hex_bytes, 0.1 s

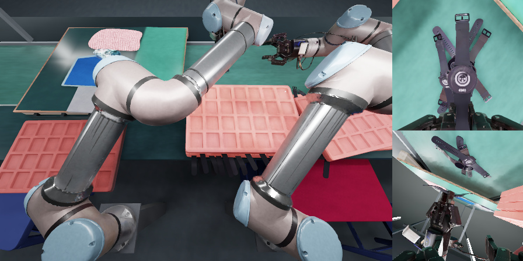R 322 455 616, -100 9 4, 0 40 -91, 62. L 132 523 691, -3 98 21, -59 -18 78, 18. Camera 649, 0 91 40, 100 0 0

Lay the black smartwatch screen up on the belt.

8008008008008008004BF7F47E77DD80D7AF829FF2
